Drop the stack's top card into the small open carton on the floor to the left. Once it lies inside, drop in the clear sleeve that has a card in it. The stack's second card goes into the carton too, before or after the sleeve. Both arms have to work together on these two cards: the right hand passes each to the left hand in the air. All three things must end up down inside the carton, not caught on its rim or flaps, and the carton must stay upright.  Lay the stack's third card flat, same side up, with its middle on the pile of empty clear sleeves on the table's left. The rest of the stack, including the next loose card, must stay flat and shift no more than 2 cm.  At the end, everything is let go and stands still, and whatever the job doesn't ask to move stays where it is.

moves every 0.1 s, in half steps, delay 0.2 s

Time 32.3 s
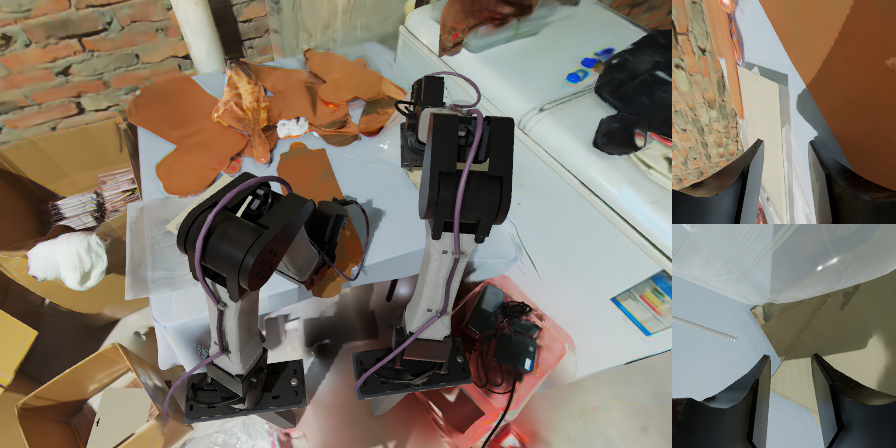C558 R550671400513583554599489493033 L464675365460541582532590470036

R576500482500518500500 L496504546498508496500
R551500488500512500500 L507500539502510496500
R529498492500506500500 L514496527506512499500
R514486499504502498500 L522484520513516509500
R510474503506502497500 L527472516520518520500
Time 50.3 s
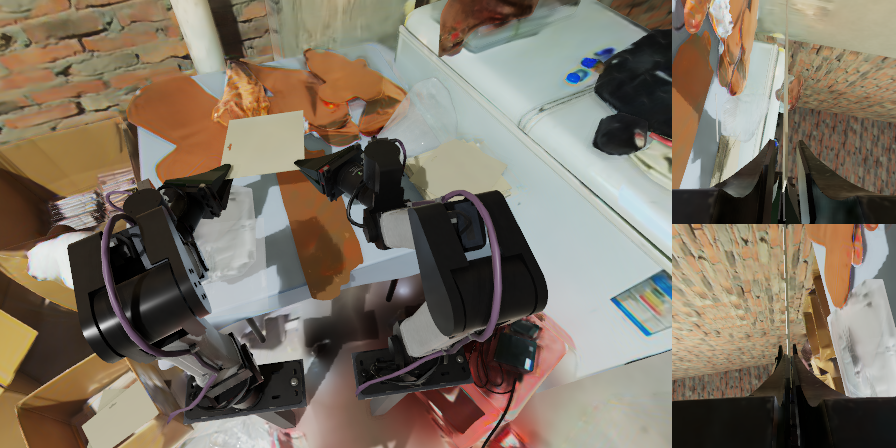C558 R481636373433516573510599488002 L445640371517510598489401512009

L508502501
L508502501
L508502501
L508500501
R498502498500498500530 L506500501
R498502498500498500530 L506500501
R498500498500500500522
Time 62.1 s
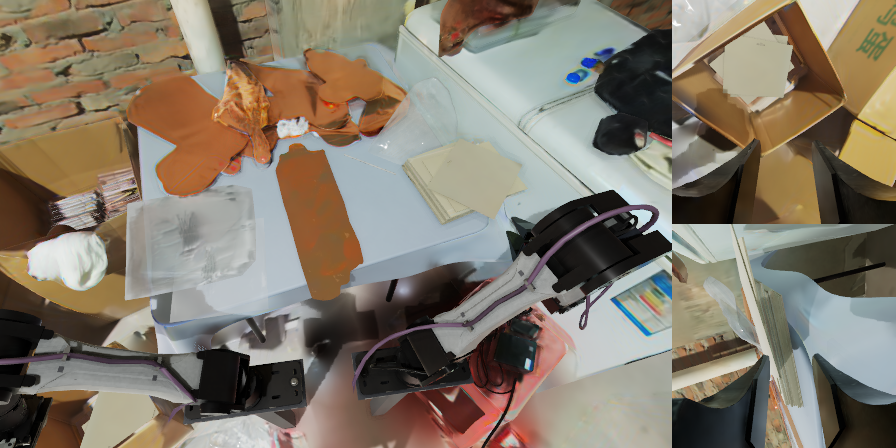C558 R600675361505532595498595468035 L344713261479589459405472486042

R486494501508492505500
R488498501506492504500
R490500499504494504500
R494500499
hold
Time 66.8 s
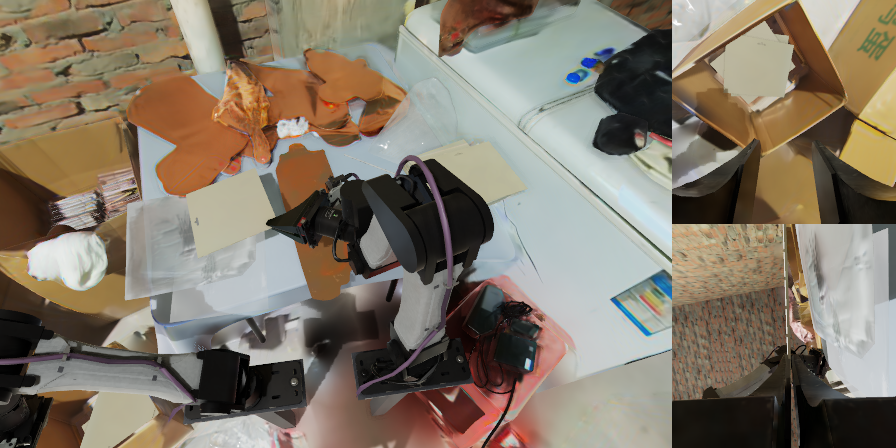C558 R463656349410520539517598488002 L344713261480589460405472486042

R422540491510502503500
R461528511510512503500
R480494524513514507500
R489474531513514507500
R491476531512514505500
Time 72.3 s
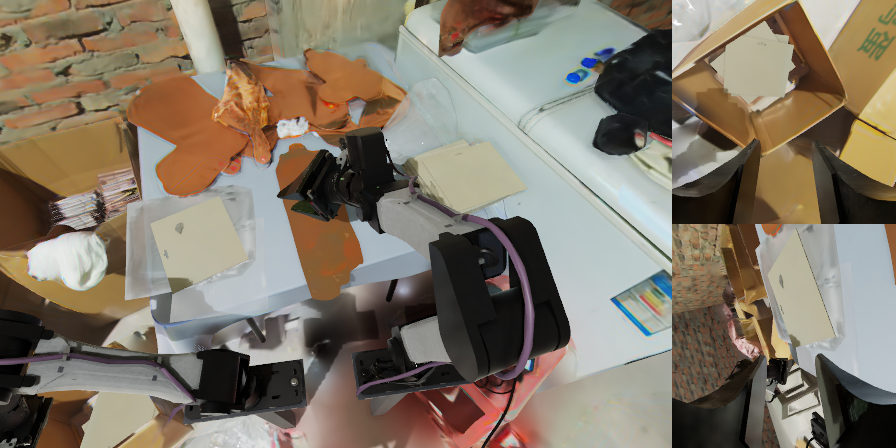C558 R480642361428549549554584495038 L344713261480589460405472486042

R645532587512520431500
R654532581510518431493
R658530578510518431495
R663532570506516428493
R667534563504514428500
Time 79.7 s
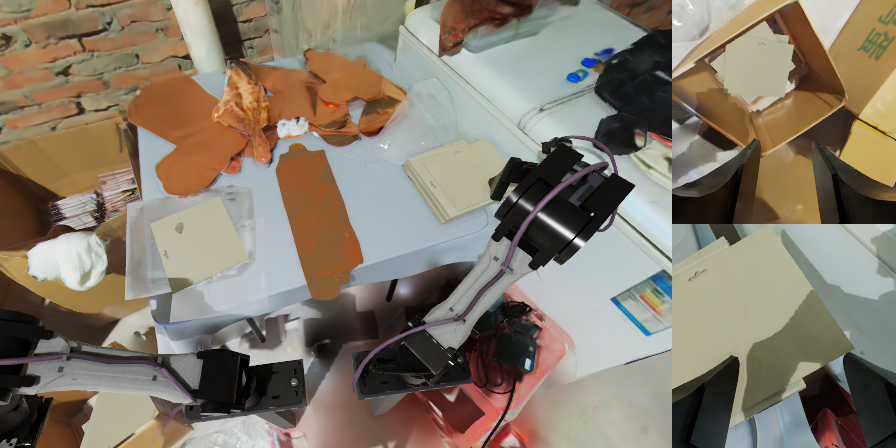C558 R603668388498535594599516496085 L344713261480589460405472486042

R504496500
hold
hold
hold
hold
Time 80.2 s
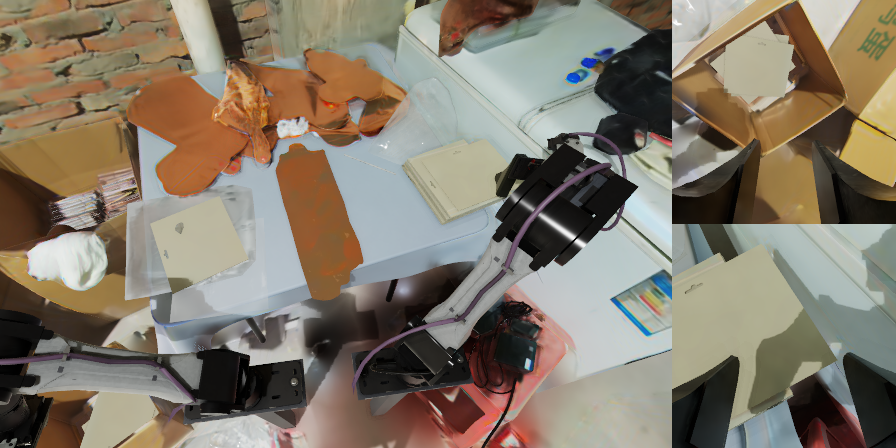C558 R605666389499532595599514496085 L344713261480589460405472486042

hold
R501508510502502500500
R502512520502506500500
R502516522504506500500
R506512523504508500500
R504510520504508500500
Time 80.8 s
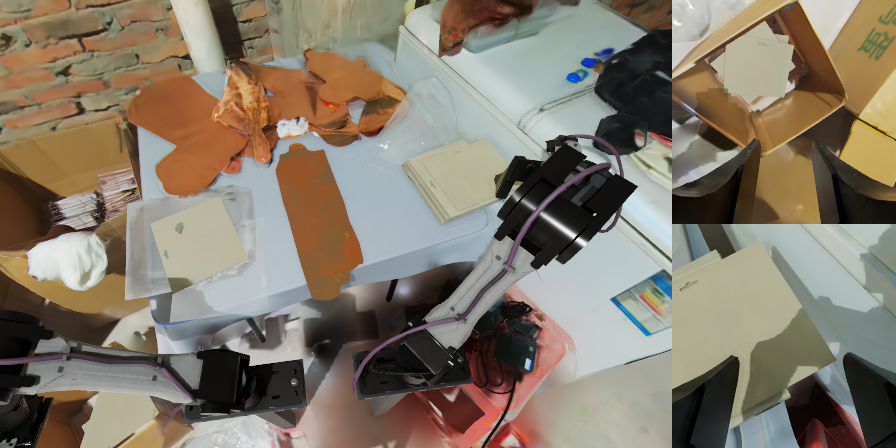C558 R605668389499532595599513496085 L344713261480589460405472486042

R505512516502508500500
R505514512500508500500
R505516510500508500500
R503514508500508502500
R501516506498508502500
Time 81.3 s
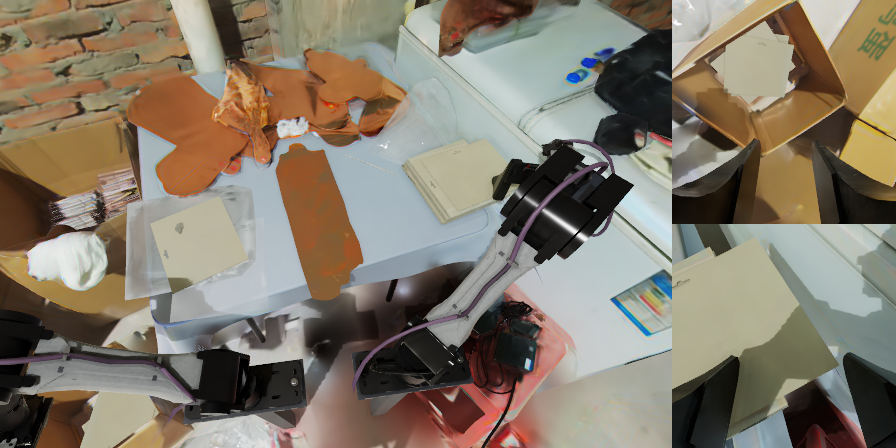C558 R605671391500530595599513496085 L344713261480589460405472486042

R490516501496508504500
R482516498496508504500
R472516496494508503500
R465516491494508505500
R457518486493508507500
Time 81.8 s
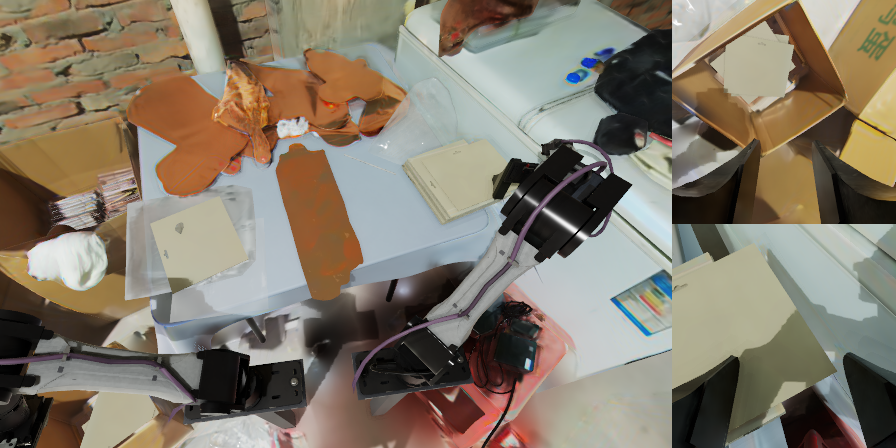C558 R606671392501528596599511496085 L344713261480589460405472486042

R449518484491508509500
R443520483491506511500
R445520481489506511500
R445520481489506513500
R444520479489506513500
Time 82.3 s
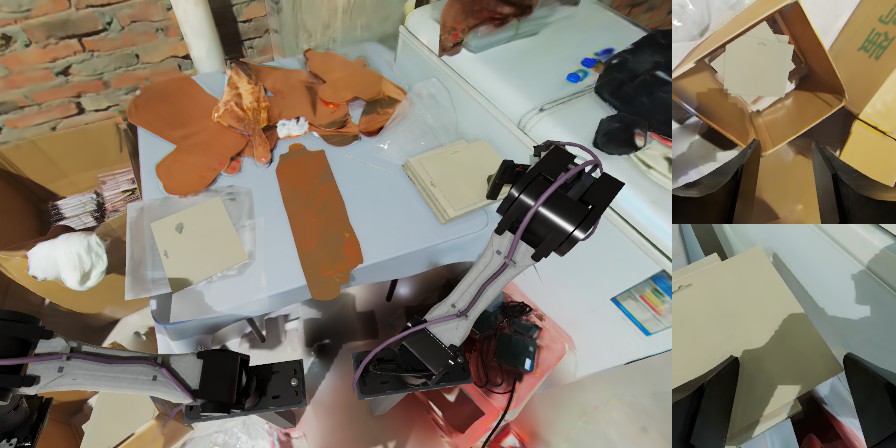C558 R602671391504526597599508494086 L344713261480589460405472486042

R451520482489506513500
R461520485489506513500
R469520487489504513500
R471520485489504513500
R471520485489504513500
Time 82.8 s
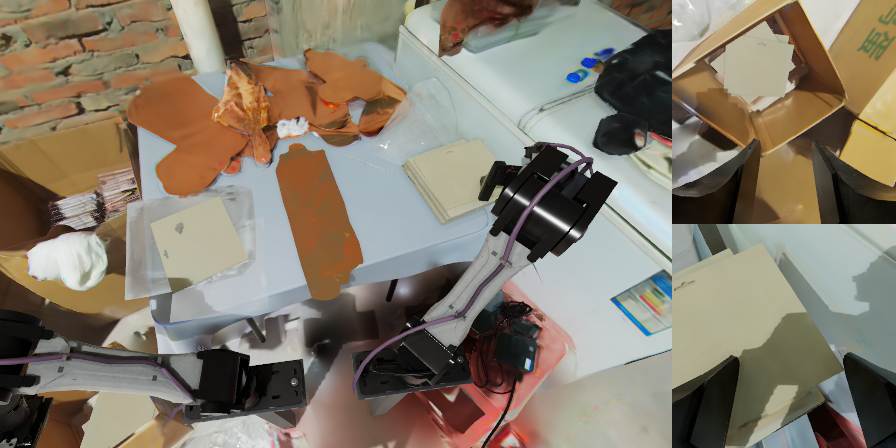C558 R598671391504526596599508493086 L344713261480589460405472486042

R471520485489504513500
R475518488491504511500
R483518490491502509500
R489516491493502507500
R491516491493500507500
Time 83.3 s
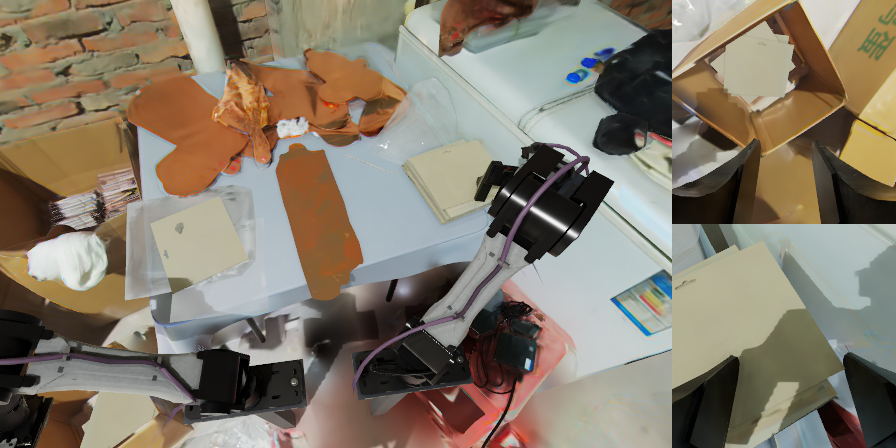C558 R596671390505528596599510492086 L344713261480589460405472486042

R493514493494500505500
R495514494496500504500
R494512496
R494512496
R494510496
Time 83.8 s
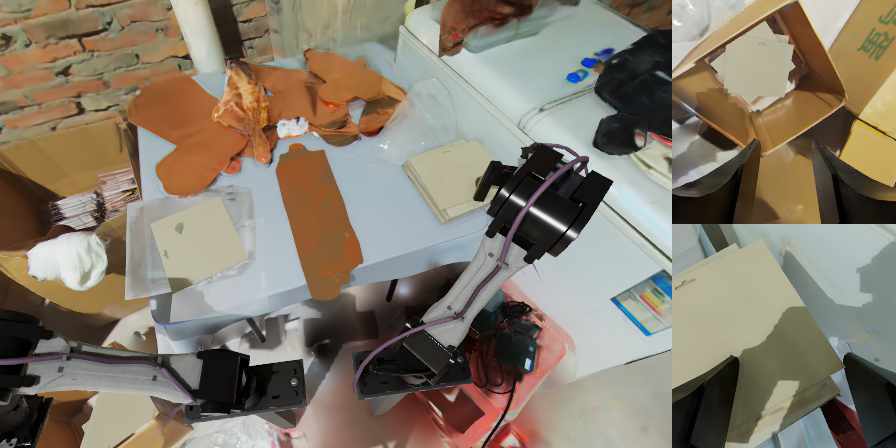C558 R595671390506528596599511491086 L344713261480589460405472486042

R496510496
R495502492
R495494488
R497472484
R501450484
R504414474
R509378465506498495500
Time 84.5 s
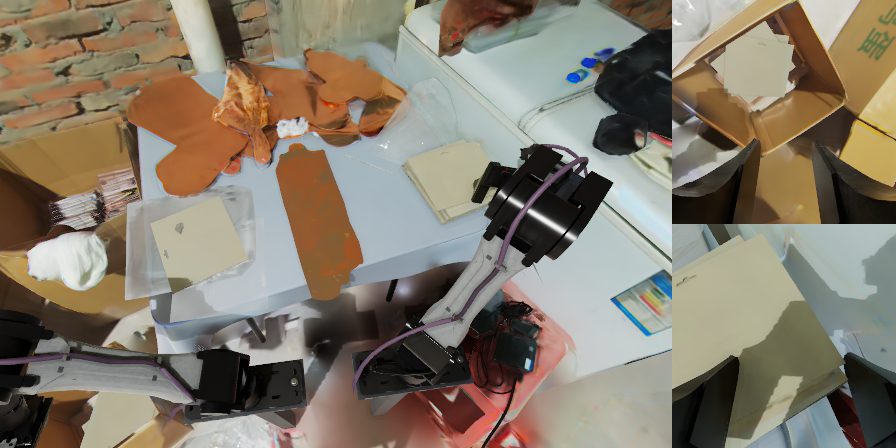C558 R593671387505532595598515490086 L344713261480589460405472486042

R517356441511498489500
R525348418515496485500
R527366396513496487500
R524382386511494489500
R514416425511492489500
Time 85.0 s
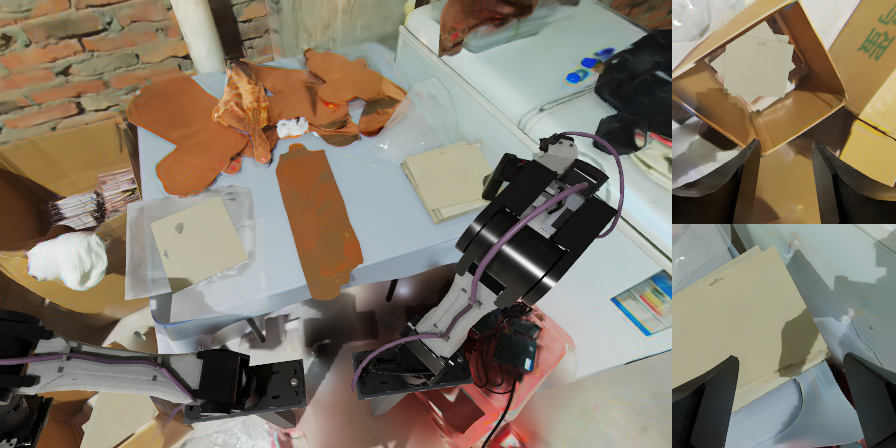C558 R593654375506535593598518487086 L344713261480589460405472486042

R505442466511488489500
R504462498511488487500
R509462507511490485500
R517458510514494481500
R521456512514494479500
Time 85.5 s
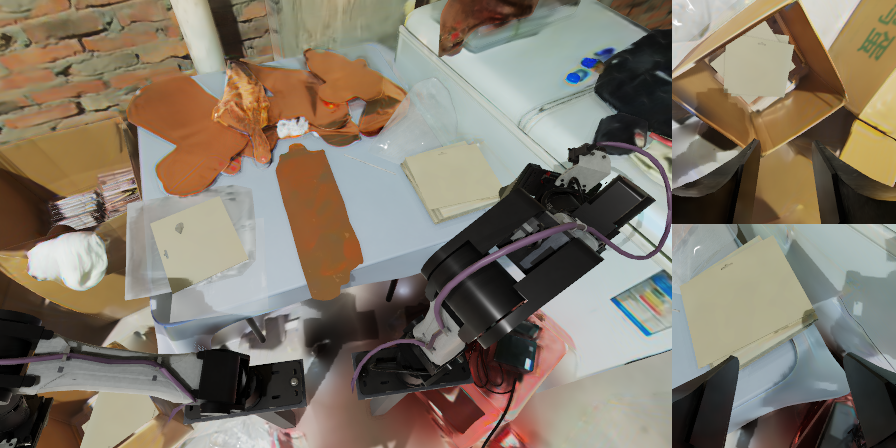C558 R593647362505536593597521487086 L344713261480589460405472486042

R521456512514496481500
R523456512514498481500
R523458512512500483500
R523464510509500485500
R520470506507502489500
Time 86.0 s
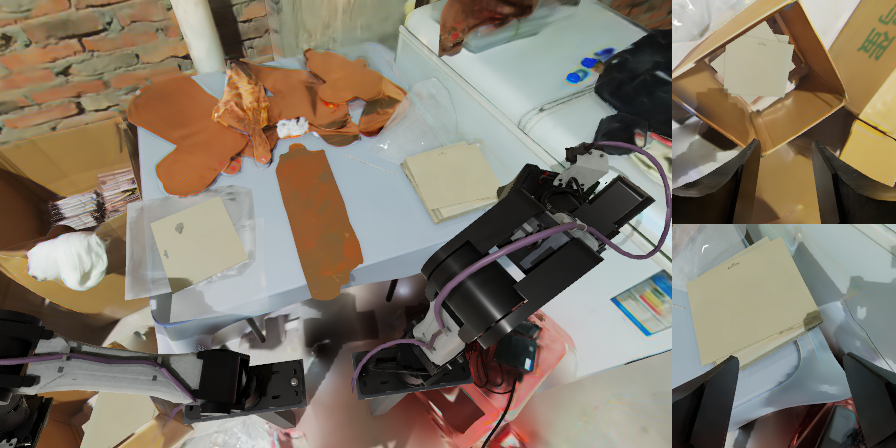C558 R592646362502534594598519491086 L344713261480589460405472486042

R512482503505502492500
R504494500
hold
hold
R498504498
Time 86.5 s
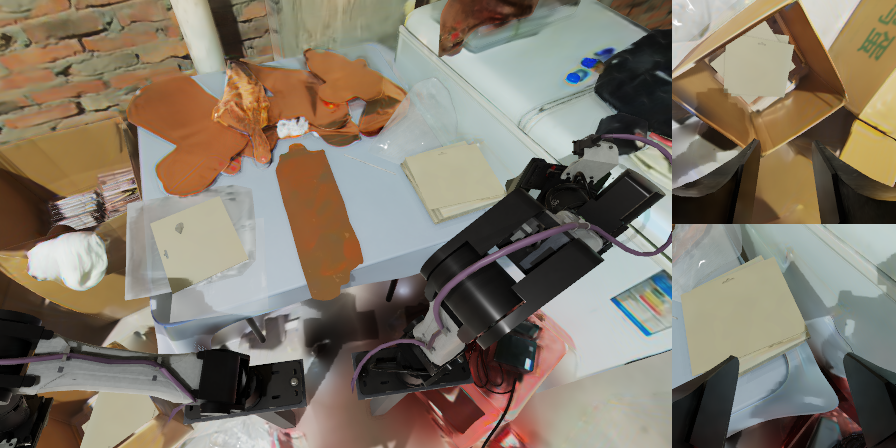C558 R595641363504530595599513492086 L344713261480589460405472486042

R498504498
R498506498
R498506498
R498506498
R498506498
R498506498
R498506498
R498506498
R498506498
R457516512488494495483
R415526527479486490483
R378538538469480485471
R366554537461478485481
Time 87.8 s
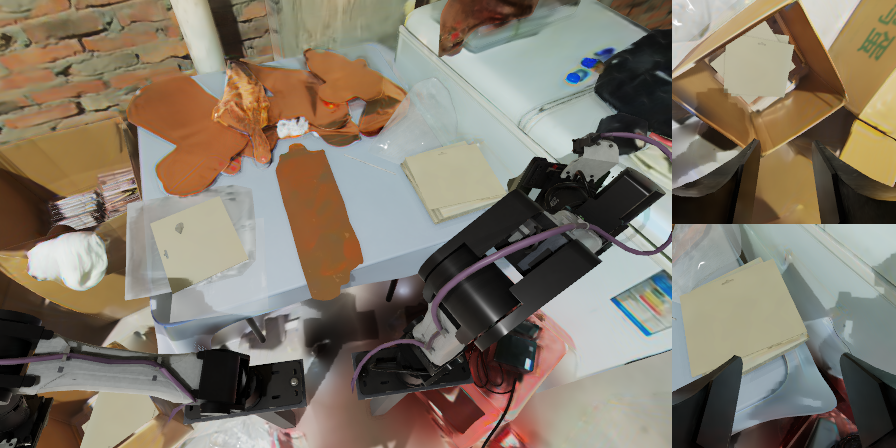C558 R591640365503531595599510494070 L344713261480589460405472486042

R375566527457484482471
R384574522453486482482
R386572518454488480471
R390568519454488476481
R410564518456492476480
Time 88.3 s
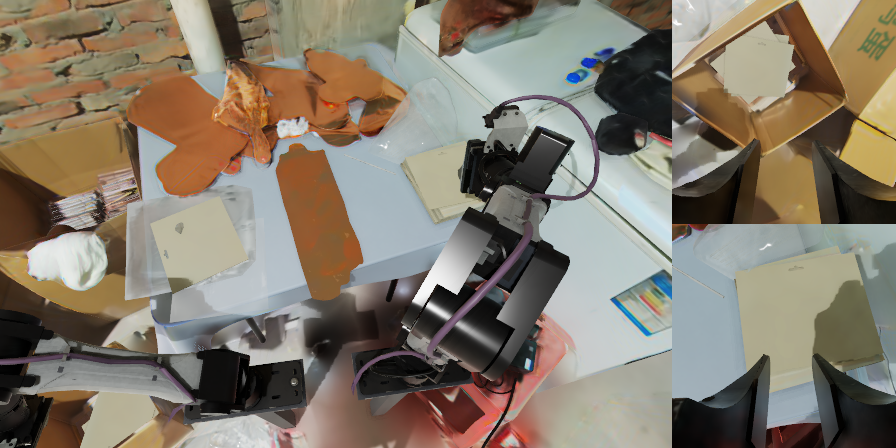C558 R561646376489549586599499514028 L344713261480589460405472486042

R430562518458494478491
R467576509459500484495
R486588499461502491500
R501596488460504495500
R503596488464504499500
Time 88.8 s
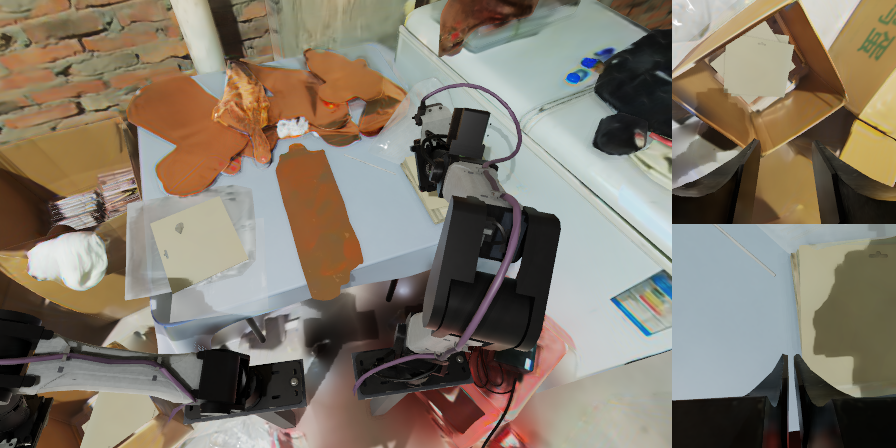C558 R545656379486566574597494524004 L344713261480589460405472486042

R499580490470502499500
R497566490474500500500
R497554492478500500500
R497552492480500500500
R497540492482500498500
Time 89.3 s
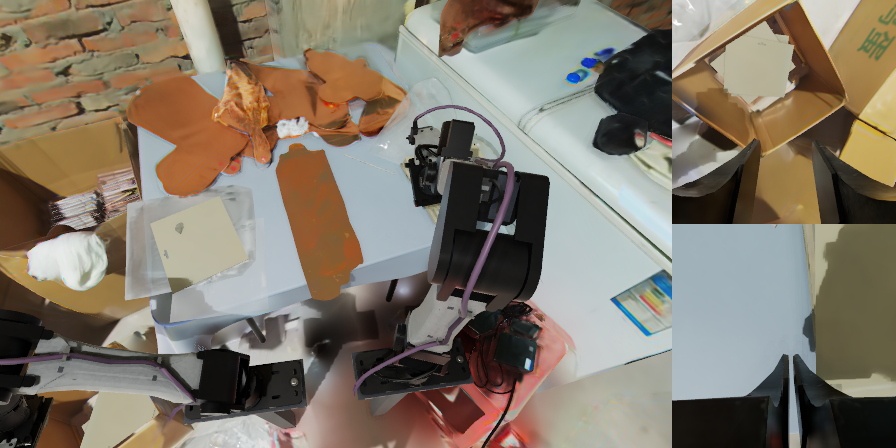C558 R545671377487578561597498523004 L344713261480589460405472486042

R497528494486500499500
R506518497490502497500
R514516495490504497500
R520516496490506499500
R527516494490508499500
R531516493490510499500
R531518491490510499500
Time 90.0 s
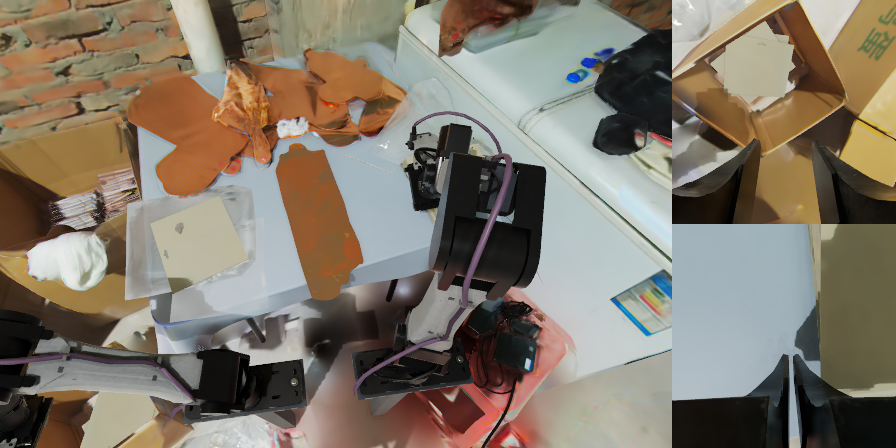C558 R546674376487580558598500522004 L344713261480589460405472486042

R529518490490510499500
R529518490490510499500
R529518488490510499500
R531518489490510499500
R523518490490508499500
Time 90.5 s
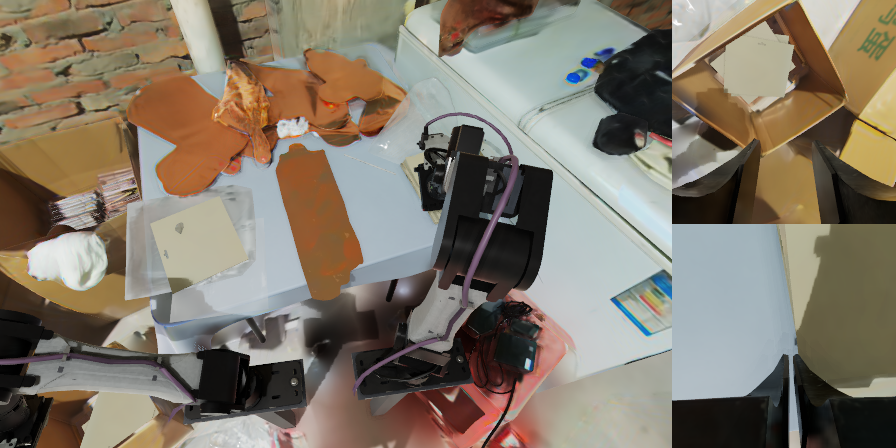C558 R551674375490580559599500517004 L344713261480589460405472486042

R515518491490504499500
R506518495490502499500
R506518495490502499500
R506518495490502499500
R506518495490502499500
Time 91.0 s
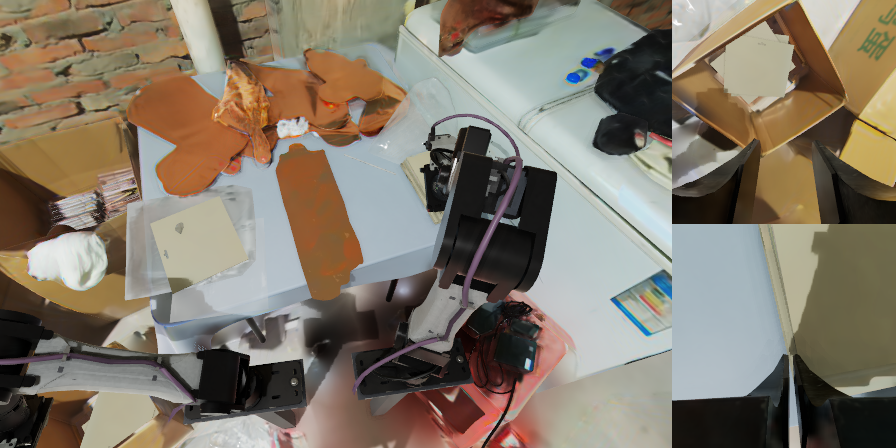C558 R554674375492580559599500514004 L344713261480589460405472486042

R504516494490502499500
R504510494494502499500
R502504496
hold
hold
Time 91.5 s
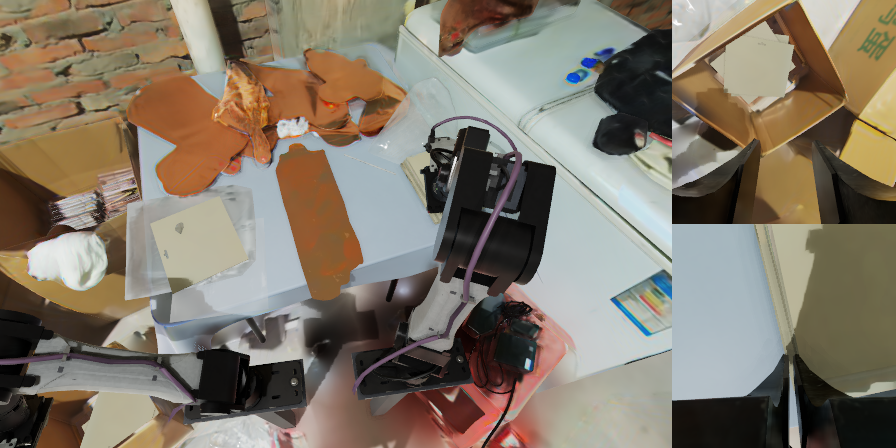C558 R554676374493582556599500513004 L344713261480589460405472486042

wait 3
R480500504500494500500
R459500509500486500500
R441500511500482500500
R427500512500478500500
R418482515506474501500
R414464519512472499500
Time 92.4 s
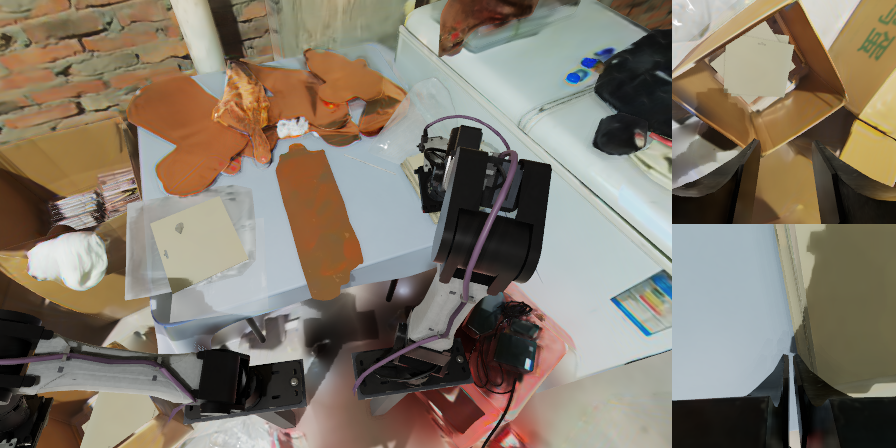C558 R550676375490583555598500518004 L344713261480589460405472486042

R412430523522472498515
R411398527532472497515
R416366525542474498528
R420354519546476498519
R431360510544478500529
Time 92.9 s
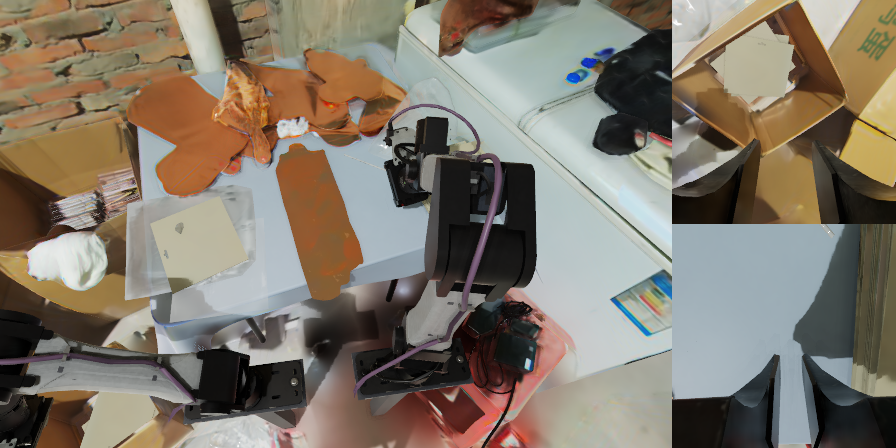C558 R534669378481579559594497535021 L344713261480589460405472486042

R440368503542482502519
R456392498534486501527
R466412497528490502517
R476440498520492502510
R482460498514494501500
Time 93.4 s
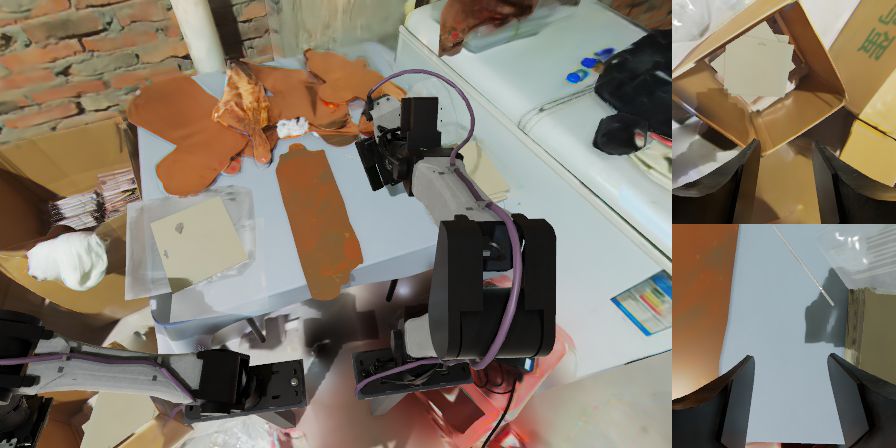C558 R523647379474563573589486543065 L344713261480589460405472486042

R484470501512494501500
R484472501510494501500
R486472501510496501500
R486472501510496501500
R488474501510496501500
R494480503508498501500
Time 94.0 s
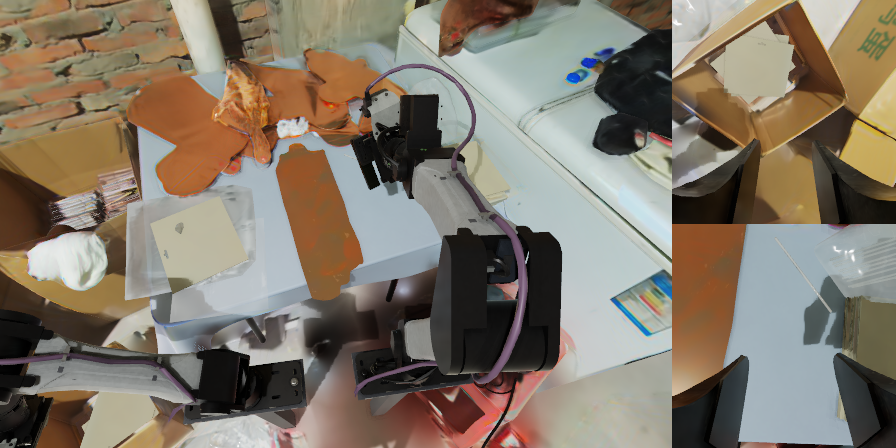C558 R522644379473560575589485544070 L344713261480589460405472486042

R498490504
R498496504
R498496504
R498496504
R500496504
R500496504
R500496504
R500498504
hold
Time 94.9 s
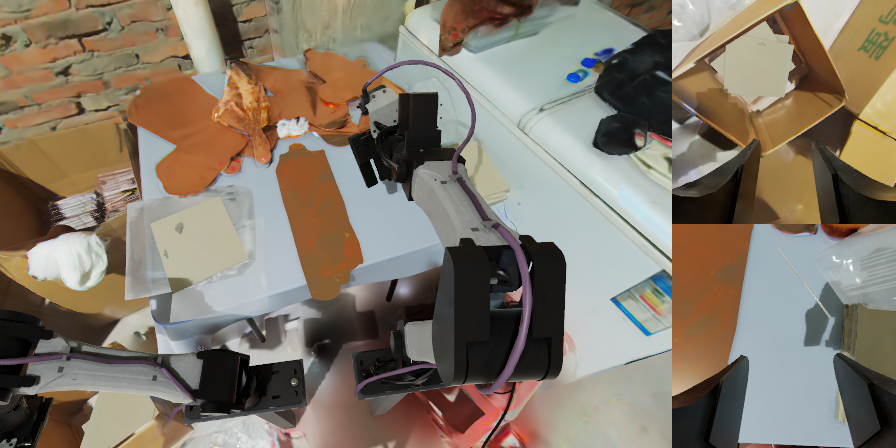C558 R521641379472558577588484544070 L344713261480589460405472486042

hold
hold
hold
hold
hold
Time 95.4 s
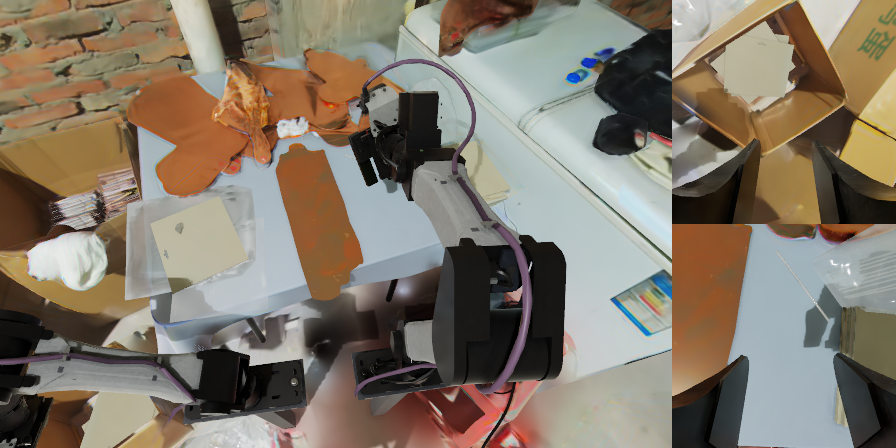C558 R521641379472557577588483544070 L344713261480589460405472486042

hold
hold
hold
hold
hold
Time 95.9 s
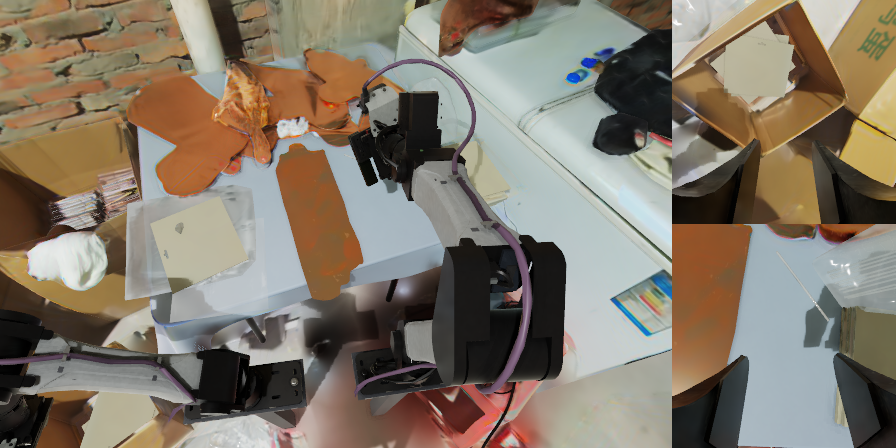C558 R521641379472557577588483544070 L344713261480589460405472486042

hold
hold
hold
hold
hold
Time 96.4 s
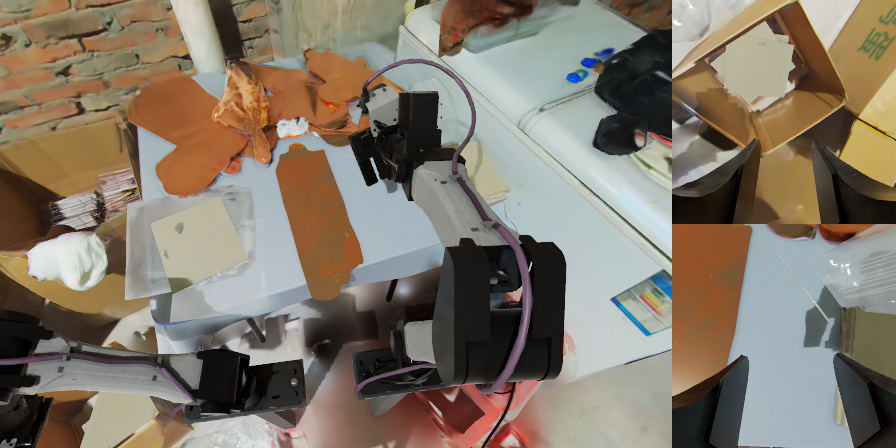C558 R521641379472557577588483544070 L344713261480589460405472486042

done
